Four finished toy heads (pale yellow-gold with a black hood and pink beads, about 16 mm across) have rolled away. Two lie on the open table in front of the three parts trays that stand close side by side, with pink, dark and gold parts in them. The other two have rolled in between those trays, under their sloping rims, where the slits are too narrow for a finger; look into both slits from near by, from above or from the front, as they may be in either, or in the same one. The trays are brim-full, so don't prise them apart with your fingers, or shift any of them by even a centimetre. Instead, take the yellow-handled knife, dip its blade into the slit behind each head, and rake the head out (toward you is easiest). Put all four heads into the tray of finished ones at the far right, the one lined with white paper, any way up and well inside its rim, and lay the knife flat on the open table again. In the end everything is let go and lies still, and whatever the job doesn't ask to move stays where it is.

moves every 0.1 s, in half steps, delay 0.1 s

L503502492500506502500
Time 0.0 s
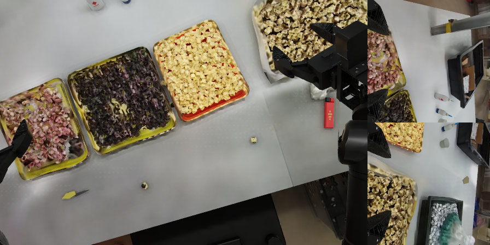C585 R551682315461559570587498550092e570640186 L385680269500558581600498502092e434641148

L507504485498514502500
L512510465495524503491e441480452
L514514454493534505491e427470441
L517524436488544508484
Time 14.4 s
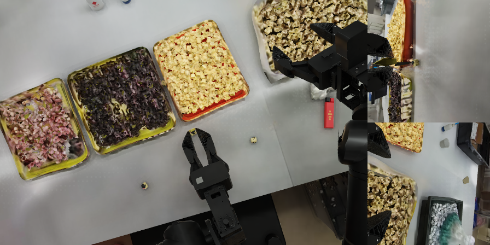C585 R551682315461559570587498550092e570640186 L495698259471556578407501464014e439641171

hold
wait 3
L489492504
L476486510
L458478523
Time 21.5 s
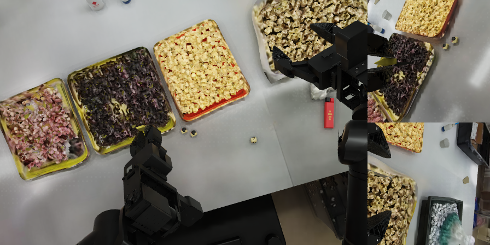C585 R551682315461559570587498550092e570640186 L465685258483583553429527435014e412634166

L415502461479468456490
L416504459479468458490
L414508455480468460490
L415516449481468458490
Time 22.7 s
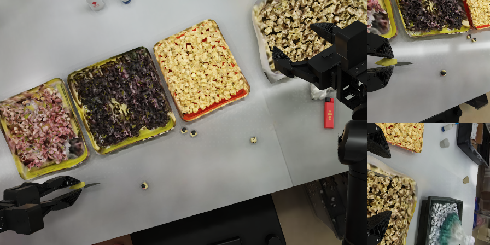C585 R551682315461559570587498550092e570640186 L422698224552584518515512402014e385606135

L455534466487482480490
L469532479492488488490
L487528492497494493490
L495530495
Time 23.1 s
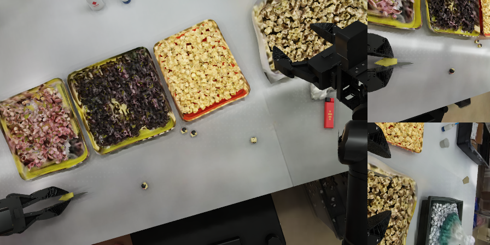C585 R551682315461559570587498550092e570640186 L413704217561577518526501404014e386608135

L500528498
L500526500
L500516500498498498518
L500506500498498498518
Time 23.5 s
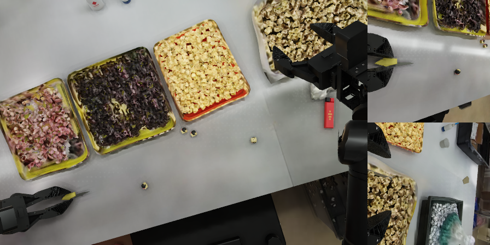C585 R551682315461559570587498550092e570640186 L413710217561577518527500404015e388611136

L500500500500500500516
L500500500500500500507
hold
hold
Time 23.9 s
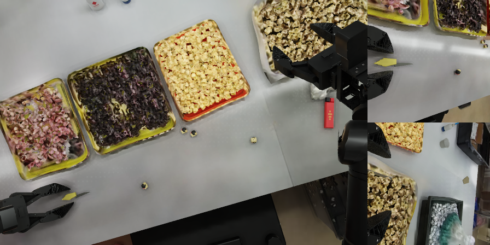C585 R551682315461559570587498550092e570640186 L413710217561577518528500404031e388612137

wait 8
R498490489 L500488500
R495480481498502500500 L496476499
R491486460494504497500 L490462498
R485492447492504497500e529490462 L487454496
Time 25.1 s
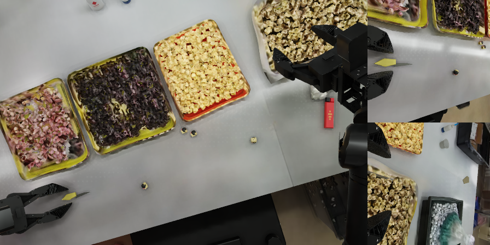C585 R550679313462560570587498549092e570640183 L412707217562577518528500404032e387610136

R479518421488506496500e530486442 L481450493500502500508
R479538405485508493500 L475448490500502500508
R472554390483510495500 L469448489502502502513
R472554390485510495500e497476418 L469446489502502502509
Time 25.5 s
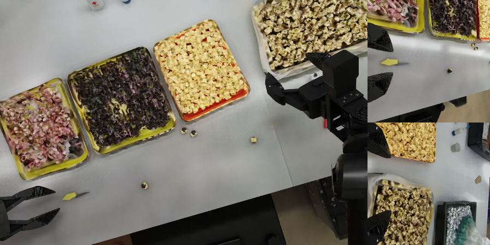C585 R547684297469567567590499543092e572637172 L408697216562576518528500404039e383602133

R473558386483508495500e505470422 L475458492500500500510
R474558386483508495500 L483470495500502500506
R474548398485508495500 L492486497
R475542409486508498500e501470445 L498494500
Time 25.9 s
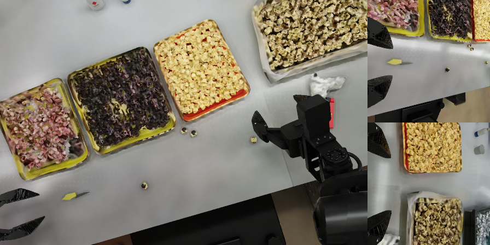C585 R542695275477576561593500536092e570632157 L403689214562576518528500404049e381596131

R481528434490506498495e518476465
R486520451494502499495
R488512462496500499480
R487514459494502499482
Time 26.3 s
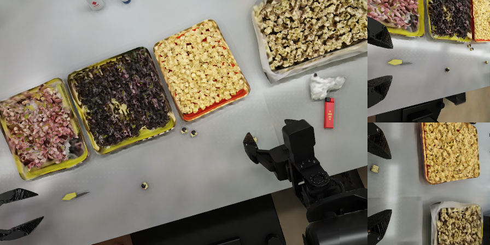C585 R539700263480579557595500533088e571628149 L403689214562577518528500404049e381595131

R487510459496502497465e521482483
R483508457496502499474e531478483
R487508459496500499468
R485506467498500500479
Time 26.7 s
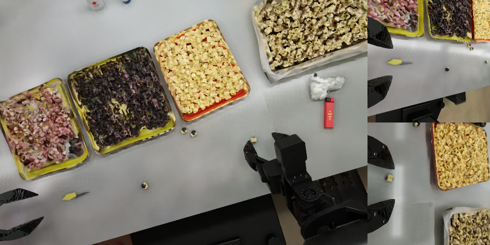C585 R536702255482581556595500531053e574624145 L403689214562577518527500404049e381595131

R490504476498500500481
R493502483498500500489e532490503
R499500492500500500494e533494508
hold
